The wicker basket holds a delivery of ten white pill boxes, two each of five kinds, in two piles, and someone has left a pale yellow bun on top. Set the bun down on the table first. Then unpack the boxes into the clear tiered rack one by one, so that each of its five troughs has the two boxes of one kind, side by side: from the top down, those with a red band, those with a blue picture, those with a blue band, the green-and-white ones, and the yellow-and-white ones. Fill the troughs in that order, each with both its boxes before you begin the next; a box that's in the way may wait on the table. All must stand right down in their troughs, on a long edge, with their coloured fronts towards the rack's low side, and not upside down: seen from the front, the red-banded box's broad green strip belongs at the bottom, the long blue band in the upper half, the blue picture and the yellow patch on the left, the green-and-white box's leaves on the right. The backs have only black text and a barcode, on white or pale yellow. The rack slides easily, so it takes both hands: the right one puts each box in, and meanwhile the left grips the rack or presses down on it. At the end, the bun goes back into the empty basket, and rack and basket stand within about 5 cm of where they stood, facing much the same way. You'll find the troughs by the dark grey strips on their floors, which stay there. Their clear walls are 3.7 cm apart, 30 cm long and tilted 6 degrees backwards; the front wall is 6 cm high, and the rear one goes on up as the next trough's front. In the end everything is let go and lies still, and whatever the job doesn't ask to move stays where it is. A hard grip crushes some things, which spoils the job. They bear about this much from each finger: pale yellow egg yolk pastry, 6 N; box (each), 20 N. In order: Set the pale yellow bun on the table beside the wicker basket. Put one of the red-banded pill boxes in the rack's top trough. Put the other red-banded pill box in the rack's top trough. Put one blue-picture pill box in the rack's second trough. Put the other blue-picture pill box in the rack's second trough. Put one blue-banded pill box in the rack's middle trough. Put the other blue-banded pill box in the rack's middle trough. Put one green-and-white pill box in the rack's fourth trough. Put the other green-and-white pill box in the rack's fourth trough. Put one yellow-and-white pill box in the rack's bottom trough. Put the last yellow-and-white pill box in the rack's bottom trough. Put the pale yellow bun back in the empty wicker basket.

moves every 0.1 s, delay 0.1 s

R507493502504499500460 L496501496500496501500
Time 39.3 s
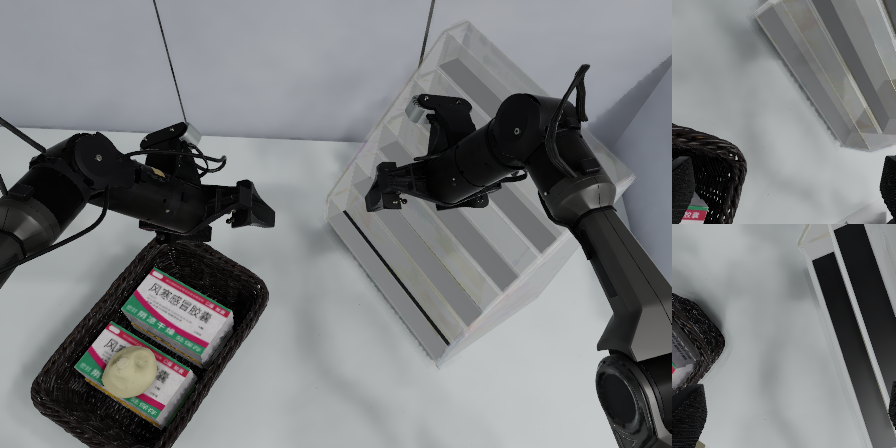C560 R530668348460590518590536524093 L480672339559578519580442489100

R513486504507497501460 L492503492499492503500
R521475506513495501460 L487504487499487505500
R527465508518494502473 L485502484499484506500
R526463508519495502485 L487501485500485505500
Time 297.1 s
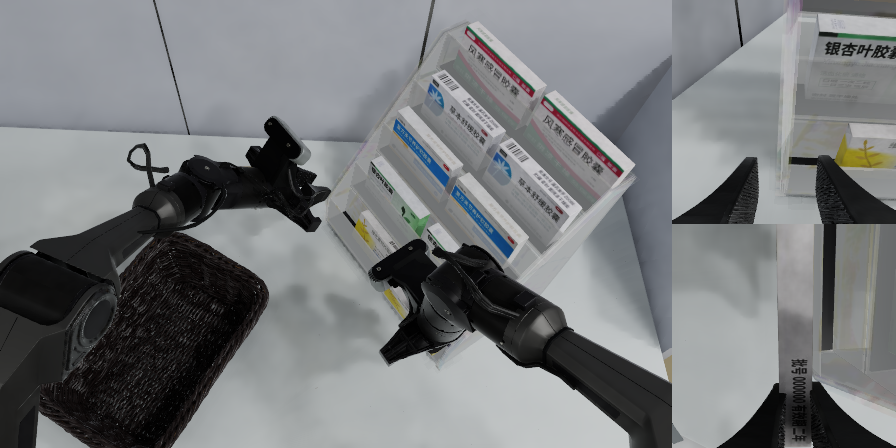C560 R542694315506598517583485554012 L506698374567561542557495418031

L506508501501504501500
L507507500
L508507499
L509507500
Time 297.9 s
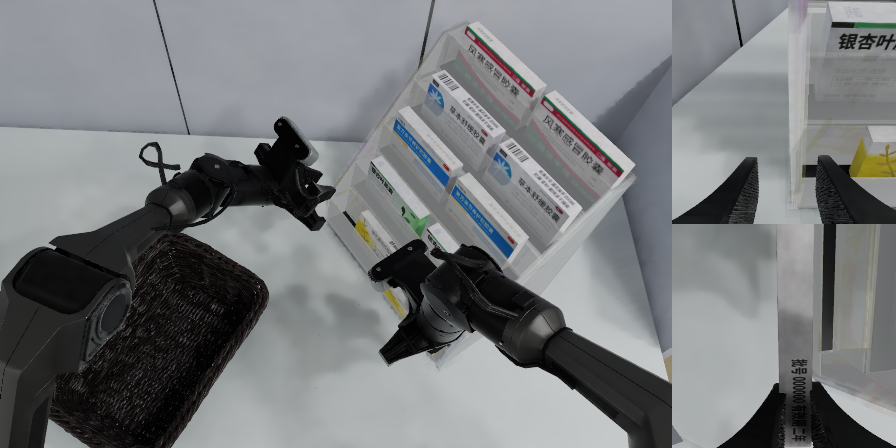C560 R542694315507598517583485554012 L508702377567561542554497416031

L507502496
L506502495
L506503495
L506503495
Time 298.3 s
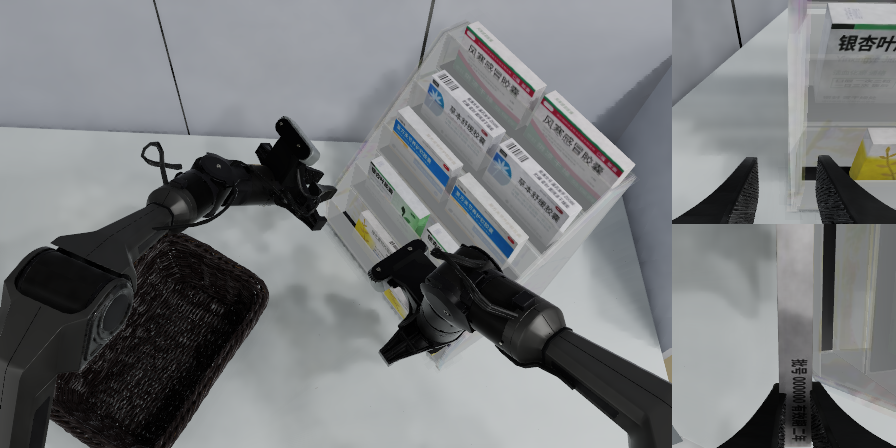C560 R542694315507598517583485554012 L508702377567561541554497416031

L505503496
L503502497
L501501498
hold
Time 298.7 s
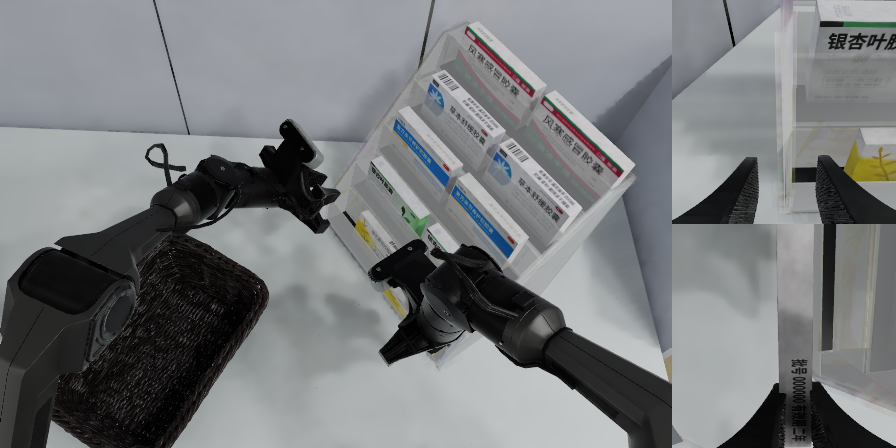C560 R542694315507598517583485554012 L509702376568561541554497416031

hold
R503501504 L504503501
R507502508 L508507504
R514504516 L513511507
R520504523 L515512509
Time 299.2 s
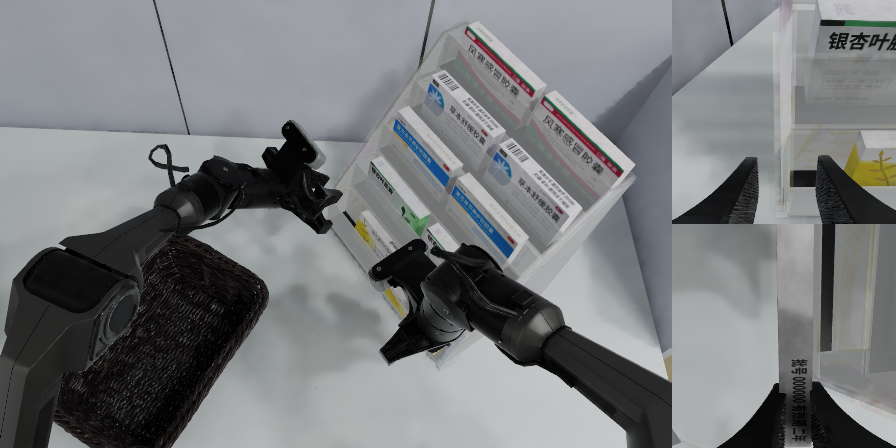C560 R544696317507598516583485554012 L512705377568561540554495416031

R519503523 L512510509
R514501520 L508507508
R506498514 L504502506501500501495
R502497509 L501499505501500501495
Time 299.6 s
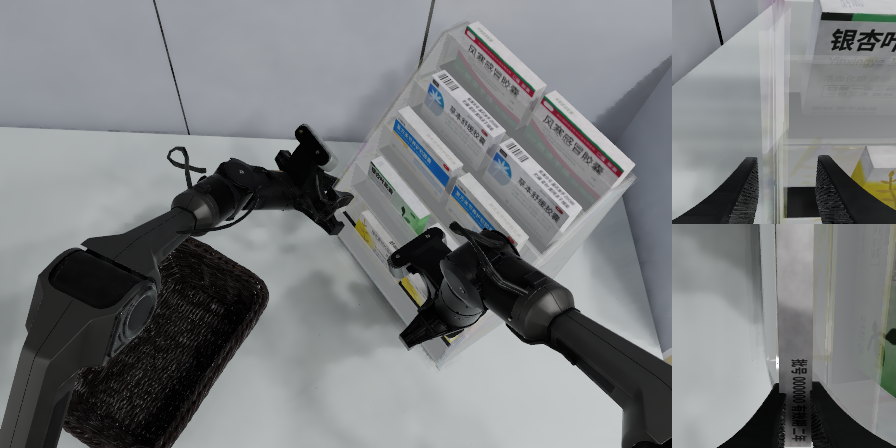C560 R550697322508598516582484554012 L515708378568562539553495415027

R499496506 L500498504501500501492
R498496505 L499498503501500500492
R498496505 L499499502501500500492
R498496505 L500499501501500500492
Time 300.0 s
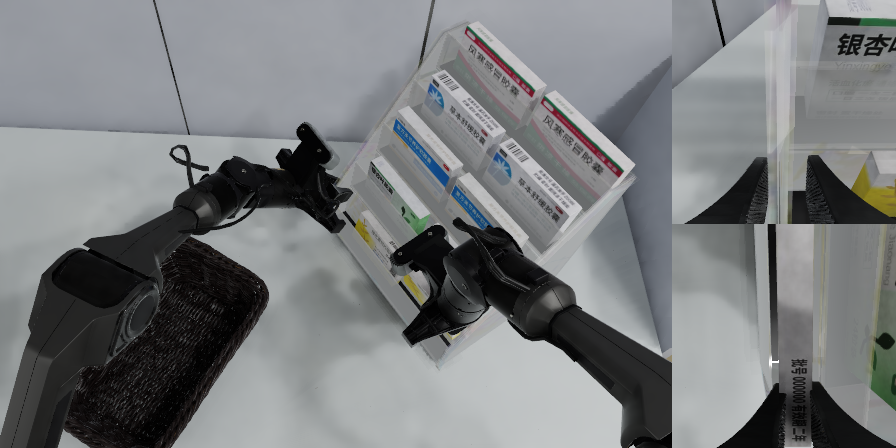C560 R550697322508598516582484555012 L515708379568562539553495416018

R498497503 L499499501501500500493
R499498502 L499499501501500500494
L499499501501500500495
L500500501500500500495
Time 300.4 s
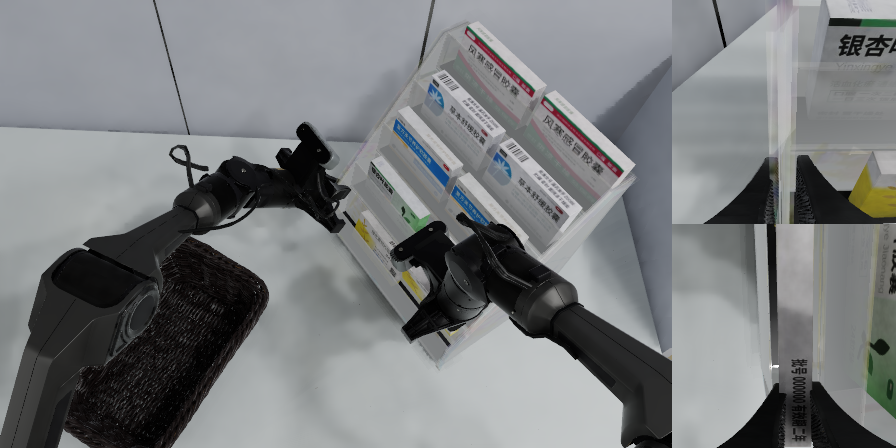C560 R549697323507598517583485554012 L515708379568561540554496416005

L501500500500500500495
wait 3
R500504500 L501500499500500500506
R500508500
R500516500
